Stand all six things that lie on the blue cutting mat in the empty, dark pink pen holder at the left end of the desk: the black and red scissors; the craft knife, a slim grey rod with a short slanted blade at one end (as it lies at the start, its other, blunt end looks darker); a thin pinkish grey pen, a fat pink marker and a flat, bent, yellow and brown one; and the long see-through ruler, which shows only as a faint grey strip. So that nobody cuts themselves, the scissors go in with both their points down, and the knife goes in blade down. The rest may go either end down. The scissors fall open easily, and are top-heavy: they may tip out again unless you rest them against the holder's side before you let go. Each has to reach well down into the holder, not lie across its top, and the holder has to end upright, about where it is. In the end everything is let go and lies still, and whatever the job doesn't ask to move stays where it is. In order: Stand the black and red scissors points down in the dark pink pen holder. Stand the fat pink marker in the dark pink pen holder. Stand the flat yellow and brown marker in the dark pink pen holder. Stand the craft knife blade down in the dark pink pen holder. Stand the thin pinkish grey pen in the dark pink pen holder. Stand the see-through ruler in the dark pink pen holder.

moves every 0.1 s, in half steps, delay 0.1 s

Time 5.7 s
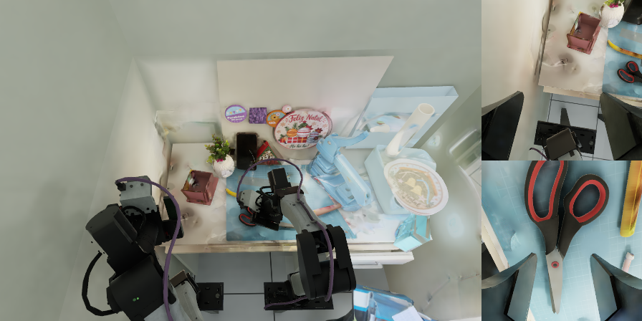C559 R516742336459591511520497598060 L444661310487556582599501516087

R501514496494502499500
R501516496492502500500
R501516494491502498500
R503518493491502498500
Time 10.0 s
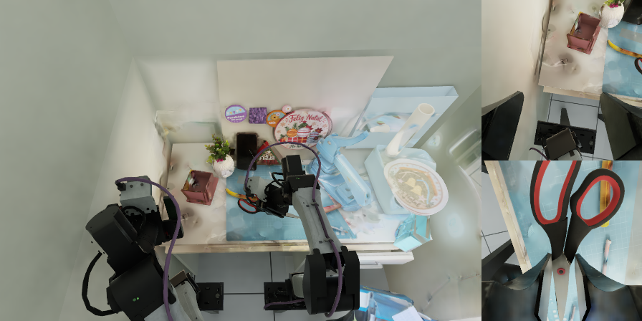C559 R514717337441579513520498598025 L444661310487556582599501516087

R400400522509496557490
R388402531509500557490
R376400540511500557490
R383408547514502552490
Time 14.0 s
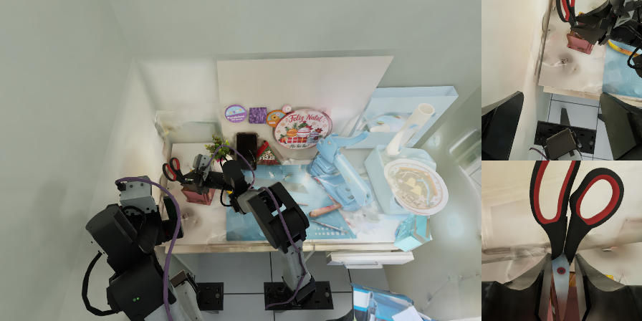C559 R445713360402501517517497598025 L444661310487556582599501516087

R511540502503508497490
R511538502503508497490
R511538502502508498490
R511540502502508498490
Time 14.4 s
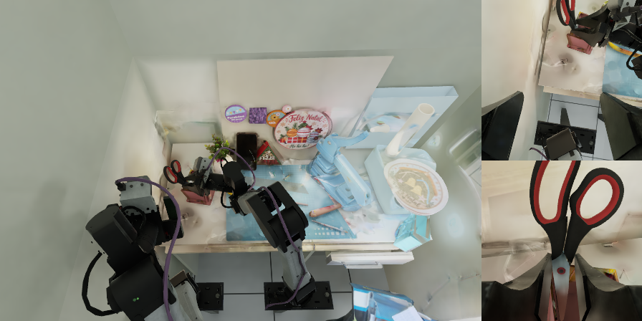C559 R445715360402503517517496598025 L444661310487556582599501516087

R511540502502508498490
R511536502502508498490
R509528504502508500490
R509524504502508502490
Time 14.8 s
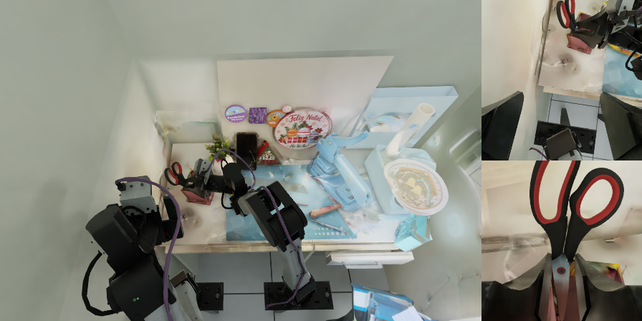C559 R446717359402504517517496598025 L444661310487556582599501516087

R509524504502508502490
R509522504502508502490
R509520504502508502490
R507514505502508502490
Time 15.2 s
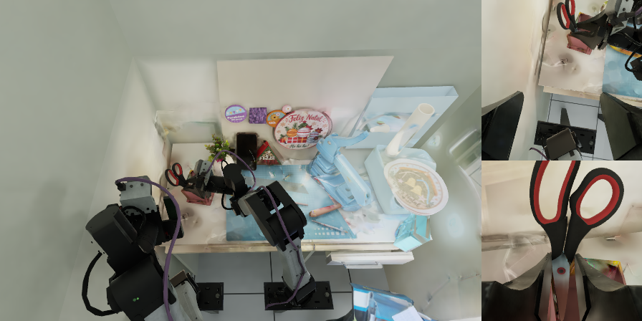C559 R446720359402505518518497598025 L444661310487556582599501516087

R504504507503506503490
R504504507
R503504505
R503504503
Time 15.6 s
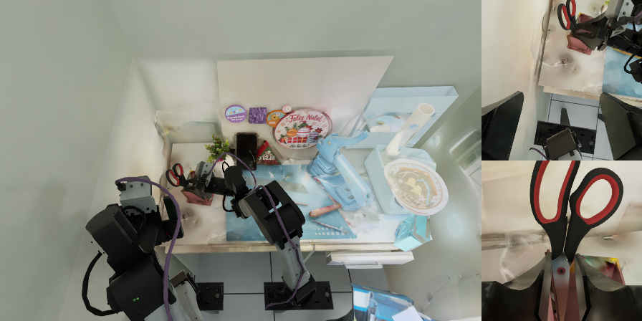C559 R446720359402503520520494598025 L444661310487556582599501516087

R502506502
R500504500
R502504500
R502504500
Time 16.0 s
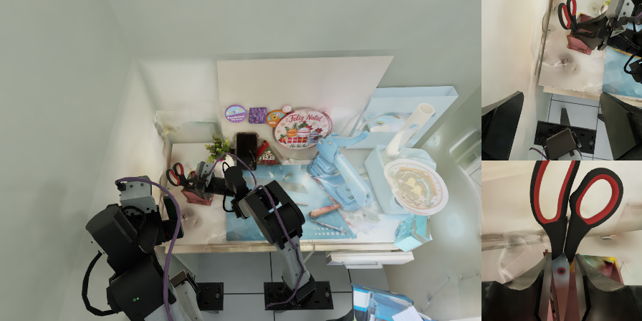C559 R446720360402503521521495598025 L444661310487556582599501516087

R502504500
R500504498
R500504500
R500504500
R502504500
R500504500
R500504498
hold
R500504498
hold
R500504500500500498516
R500504500500500498516
R500502500500500498515
R499502496
R497500495
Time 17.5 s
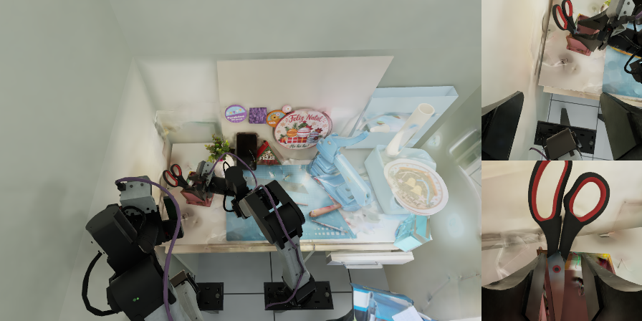C559 R447720361403503522522495597040 L444661310487556582599501516087

R497500495
R497500495
R526494490499498496500
R556486485500498492500
R581480478500496482511
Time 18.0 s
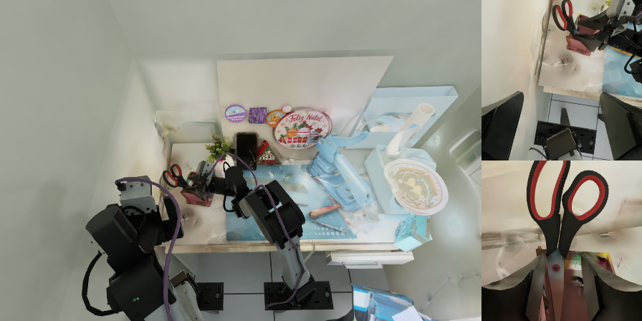C559 R450722360403506524523497597040 L444661310487556582599501516087

R588462474503490475511
R576450473509486475507
R575454471510484471511
R579470470509484465511
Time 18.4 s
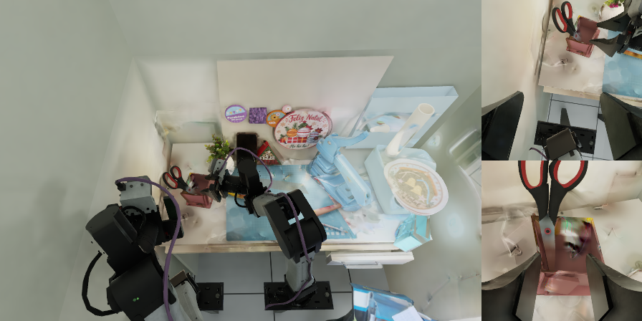C559 R464718359405520523523496597055 L444661310487556582599501516087

R568476472507484468507
R569468478509482469500
R575464479511482467500
R567462481510484473500
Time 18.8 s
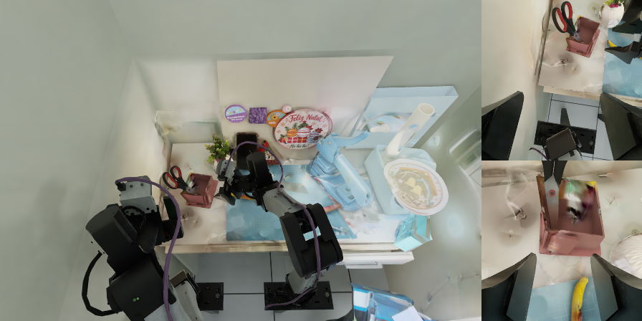C559 R476720356410539518518495598061 L444661310487556582599501516087

R571460480512484471500
R577464477511482467500
R570464484512484471500
R579464486513486468500
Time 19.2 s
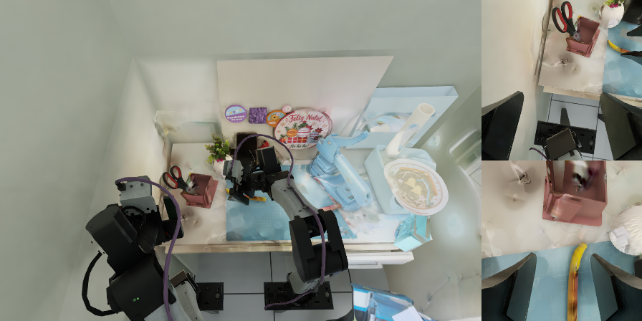C559 R488719354417554513511494599061 L444661310487556582599501516087

R584470483514486464500
R575468487515488468500
R579470488514488464500
R586470489514488462500
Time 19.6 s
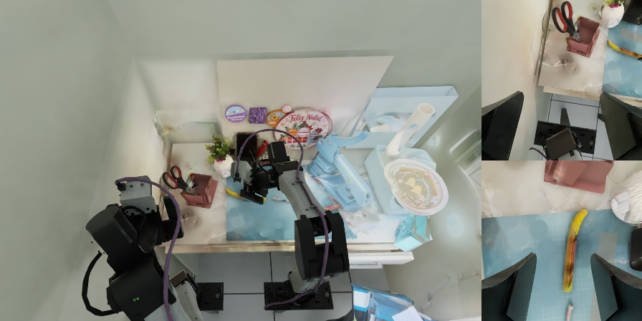C559 R499720351426567509505492600061 L444661310487556582599501516087

R577468495515490466500
R583472494512488464500
R586476491512488462500
R579474496513488466500
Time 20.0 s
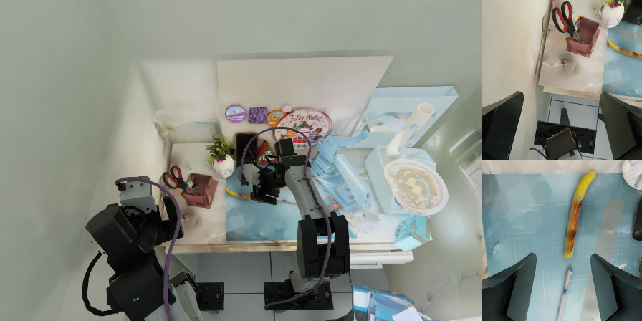C559 R511720350439579507499491600061 L444661310487556582599501516087

R585480495512490462500
R589482496512488460500
R580480498511490465500
R586480501512490462500
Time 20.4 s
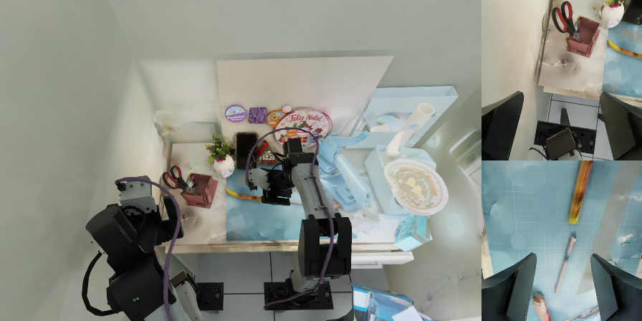C559 R523722348454588505494491599061 L444661310487556582599501516087

R590482500511488459500
R582482502510490463500
R586484501512490460500
R593488502511488459500
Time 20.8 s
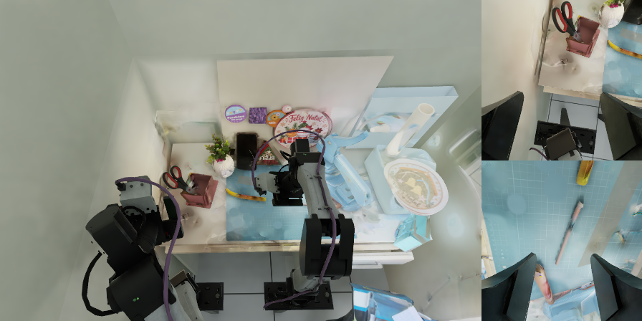C559 R535723348469595505489492599061 L444661310487556582599501516087

R584488500510490463500
R587494497509490459500
R591502496509490457500
R582500500510490461500
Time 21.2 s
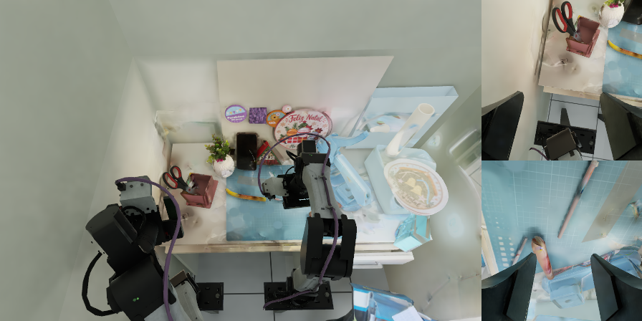C559 R546726346486599502484495599061 L444661310487556582599501516087

R588502509514490460500
R587502515515490460500
R577502515516490464500
R566504518516492470500
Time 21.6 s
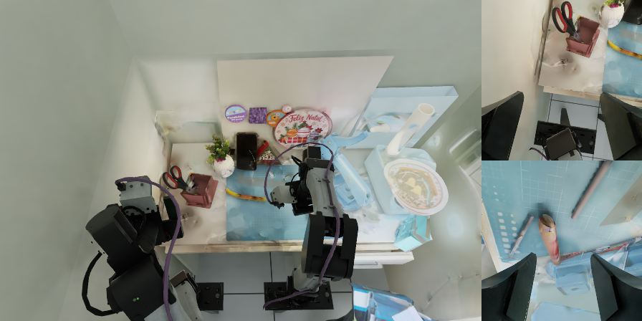C559 R557730344501600501480499598061 L444661310487556582599501516087

R552506521517492476500
R546508520516494480500
R539506520514496482500
R532498522515496484500
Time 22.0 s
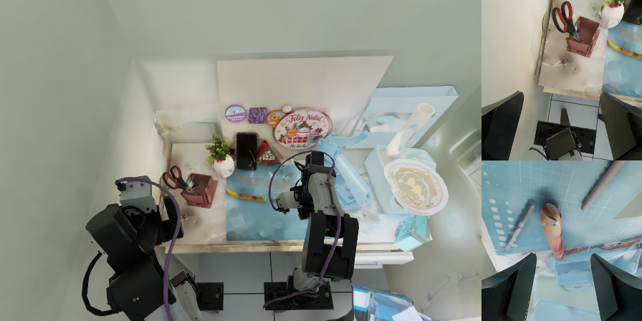C559 R562734344509600503477499597061 L444661310487556582599501516087

R525498519514498489500
R520500516510498490500
R517504513510498492500
R515506511508498492500
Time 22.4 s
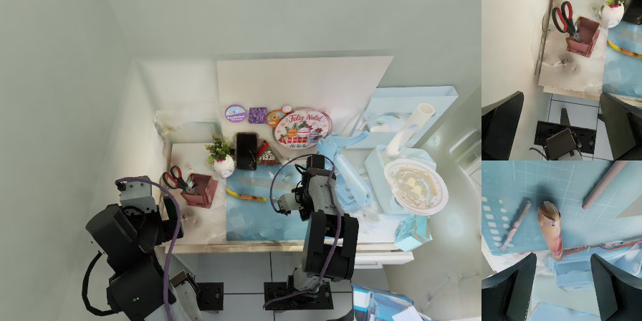C559 R564736345511599505476497597061 L444661310487556582599501516087

R512508510508498492500
R513504513508500492500
R513500513508500492500
R513496513507500494500
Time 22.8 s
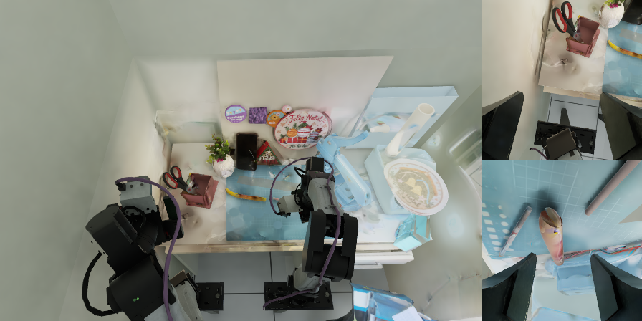C559 R564738344512599506476497597061 L444661310487556582599501516087

R511494512507500494500
R511494512507500494500
R511494512507500494500
R510494510505500495500
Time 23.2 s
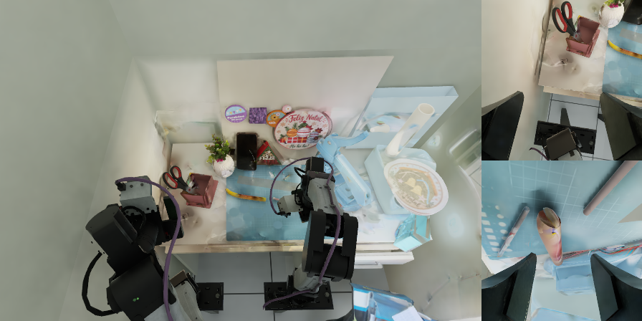C559 R564738345512599507476496597061 L444661310487556582599501516087

R510494508505500495500
R508494506
R507496505
R504496501
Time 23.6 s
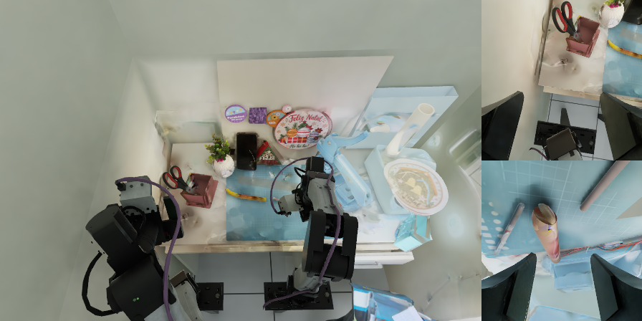C559 R565738346514599509476495597061 L444661310487556582599501516087

hold
hold
hold
hold
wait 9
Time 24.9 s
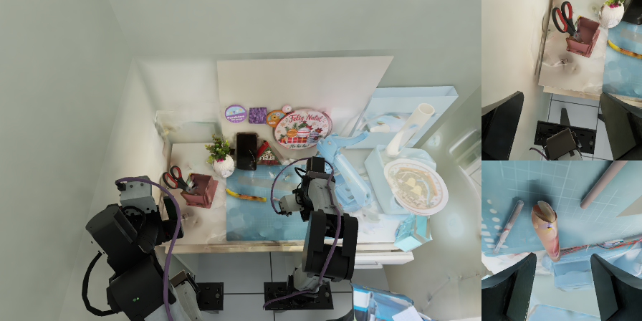C559 R565738346514599509476495597061 L444661310487556582599501516087

hold
hold
hold
R499504494498500500480
R497508488498500500480
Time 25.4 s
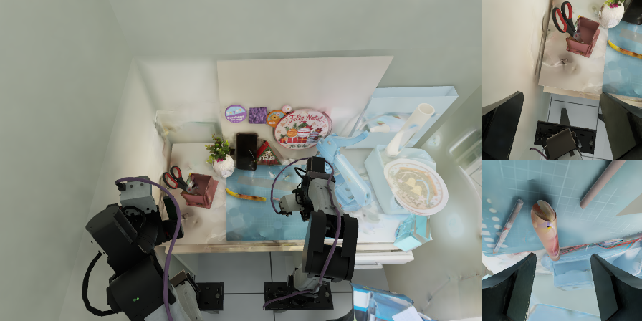C559 R565738346514599509476495597054 L444661310487556582599501516087

R496514482496502501488
R496518482
R498522490496502501500
R499526496
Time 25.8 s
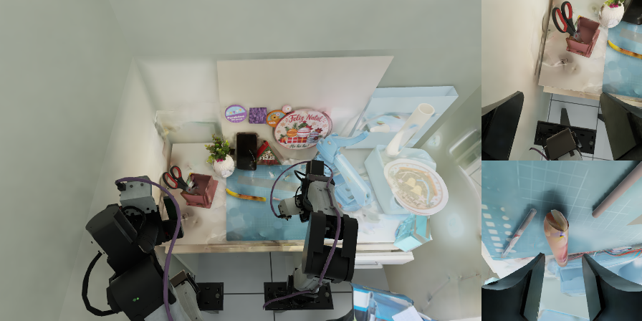C559 R565741342514599505476498597042 L444661310487556582599501516087

R501524504498502500500
R500528502
R500528502
R500530498494502501500
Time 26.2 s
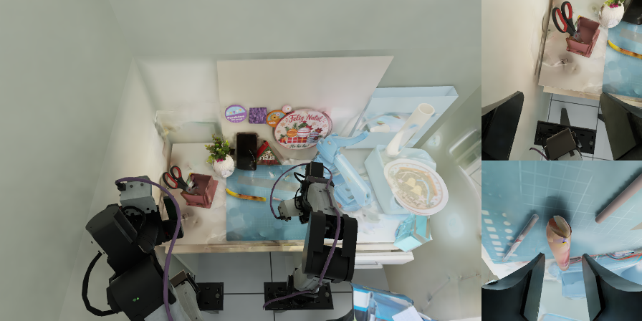C559 R565742342514599507476497597042 L444661310487556582599501516087

R500528498492502502500
R500524498494502501500
R500520500494502501460
R500518500496502501460
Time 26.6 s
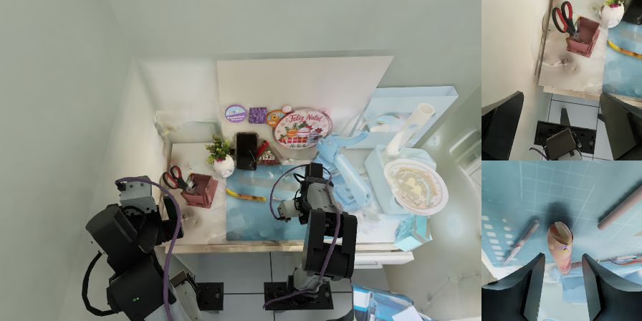C559 R565743342514599506476498597024 L444661310487556582599501516087

R500518500496502501476
R493522497495500505500
R493522497495500505500
R493522497495500505500
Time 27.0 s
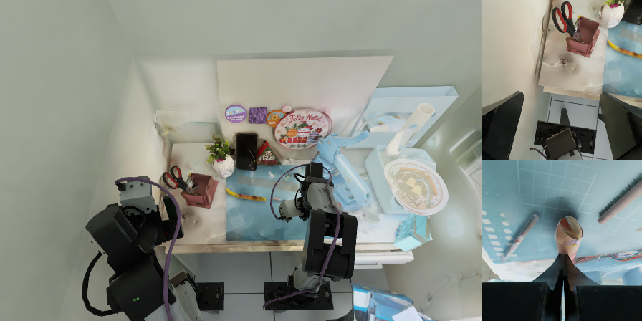C559 R566742342516598506477498597000 L444661310487556582599501516087

R493510497495500505500
R493498497495500505500
R493484497494502512500
R491468498495504515500
R485442499499510531500
R478422501503514542500
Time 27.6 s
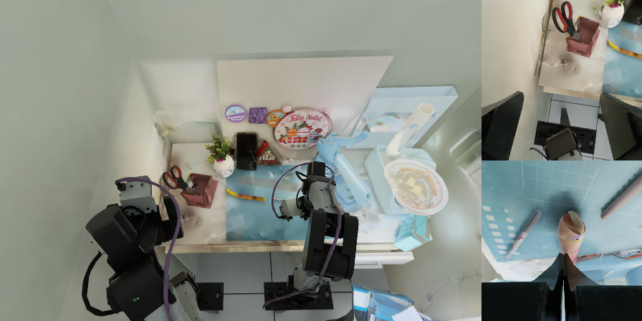C559 R567740342512599504480498598000 L444661310487556582599501516087

R461402499506516554500
R443390494507516558500
R442420488502508547500
R451454482497504533500
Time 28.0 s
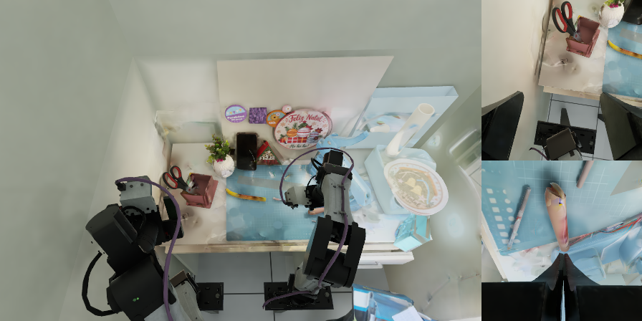C559 R565726344493599511489489599000 L444661310487556582599501516087

R461482480495502522500
R473486488497502515500
R480486494499502513500
R483486496500502510500
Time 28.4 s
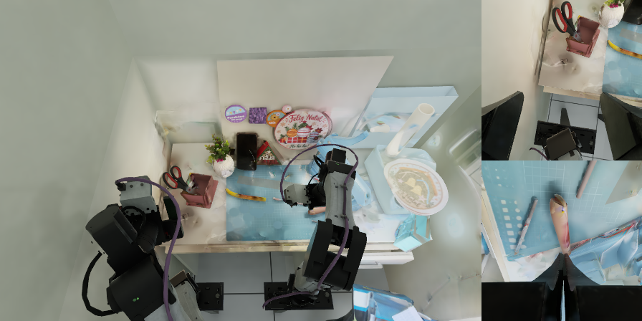C559 R562725342487599508489491599000 L444661310487556582599501516087

R488484501502502508500
R493486504
R497490503
R500496502
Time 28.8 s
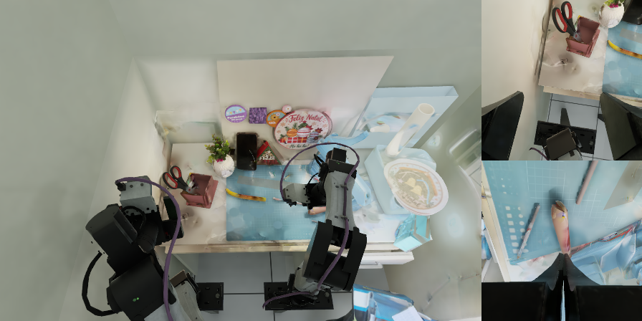C559 R560724342483598508490490599000 L444661310487556582599501516087

R500498500
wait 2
R508508506499496494540
R511514512499492488540
R517534519498486480540
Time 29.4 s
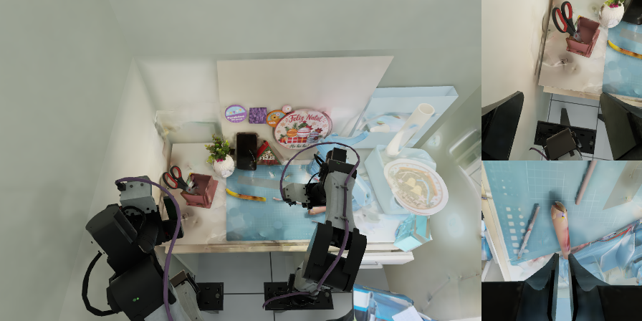C559 R560723341483598508491490599039 L444661310487556582599501516087

R524550523498480472523
R524554523496482472518
R520564516494480473507
R521564512494482475500
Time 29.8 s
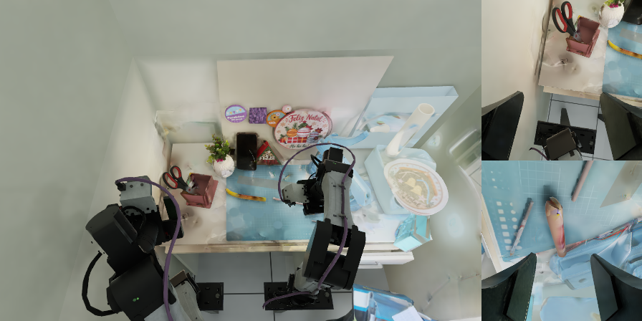C559 R561727344490599508486490598061 L444661310487556582599501516087

R518562508494482475500
R516554509495484479500
R514548507496486482500
R512546506497488486500
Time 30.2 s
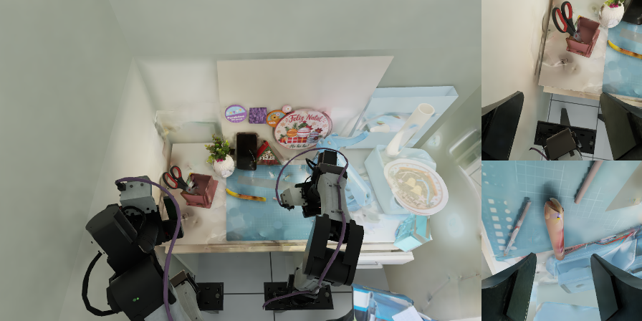C559 R563731345496600508481491598061 L444661310487556582599501516087

R511548502495490489500
R508550500493490489500
R508550498493492489500
R508544498493492489500
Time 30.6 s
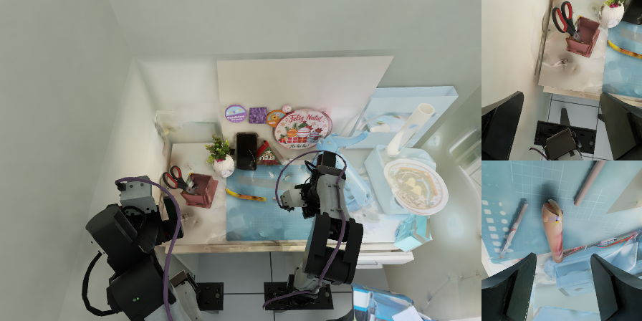C559 R563734345497600508480491598061 L444661310487556582599501516087

R506536499494492491500
R506532501494492491500
R506532499494492491500
R505532497494492491500
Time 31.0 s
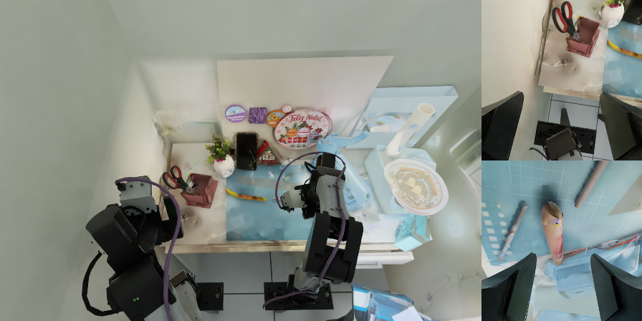C559 R563735345497600508480491598061 L444661310487556582599501516087

R505530497494492491500
R503526497494492493500
R504514501497494495500
R502504502
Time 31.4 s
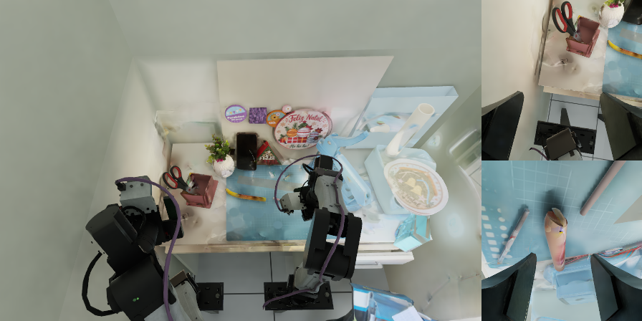C559 R564738345500600506477494597061 L444661310487556582599501516087

hold
hold
hold
hold
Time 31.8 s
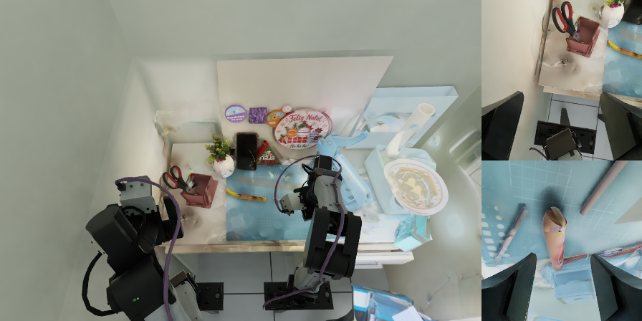C559 R564738345501600506476495597061 L444661310487556582599501516087

hold
R500506498498500500480
R499512496498500500480
R501516496496498501488
R502518498
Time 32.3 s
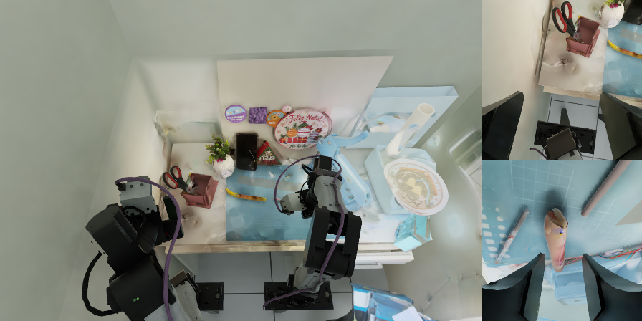C559 R564740344501600505476496597042 L444661310487556582599501516087

R502518500496500501500
R502516500
R502518500
R502518500498500500500
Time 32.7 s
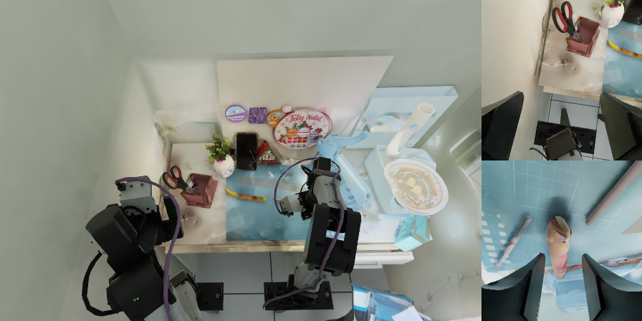C559 R564742344501600503475497597042 L444661310487556582599501516087

R502516500
R502518500496500501500
R502518498
R502518498
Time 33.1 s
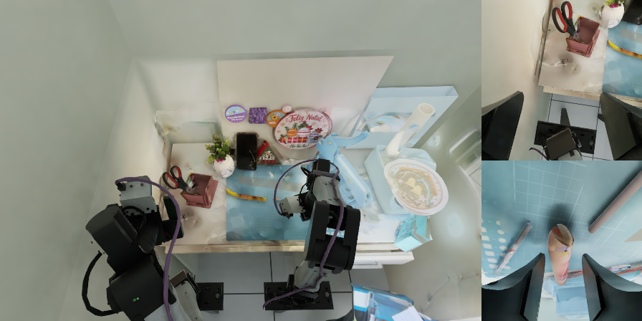C559 R563745344500600501475499597042 L444661310487556582599501516087

R502518498496502501500
R502518498
R502516500
R502516498498502500500
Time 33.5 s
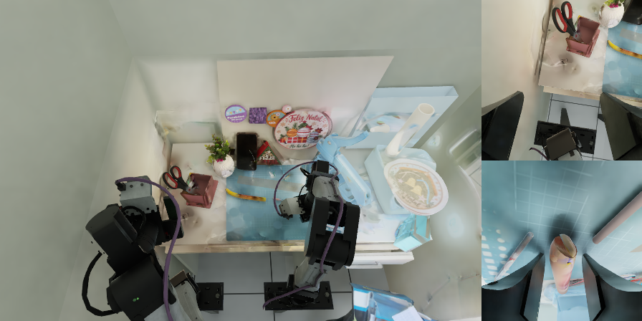C559 R563747343500600499475501597042 L444661310487556582599501516087

R502518498496502501500
R501520496
R500500500500500500500
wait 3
R500502500500500500460
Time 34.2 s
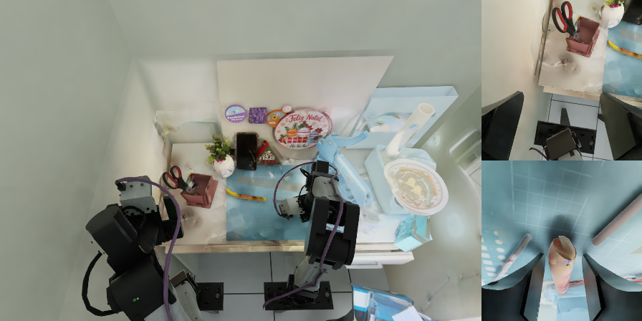C559 R564748343500600500475500597042 L444661310487556582599501516087

R500502500500500500460
R500502498498500500476
R500500498498500500475
R500500498498500500475
R500488498
R500476498
R500462498
R500448498
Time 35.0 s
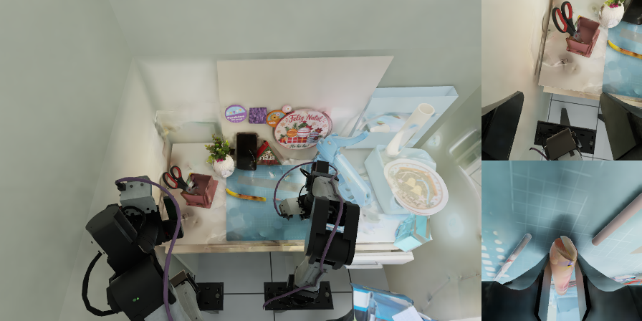C559 R563747343500600499475501597025 L444661310487556582599501516087

R495426503
R489406507
R475386508505506513490
R464374504504512528490
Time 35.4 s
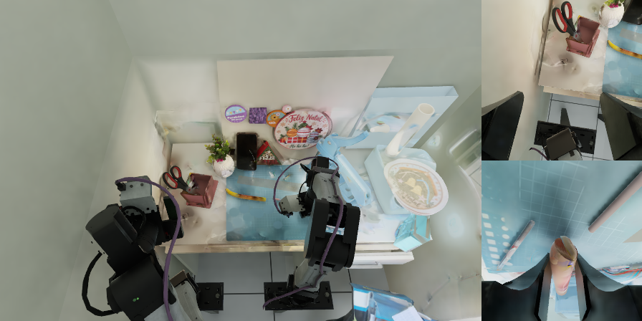C559 R562739344500600499473501596025 L444661310487556582599501516087

R470404496502514526490
R472438486499512523490
R478468476498510517490
R486472483499508513490
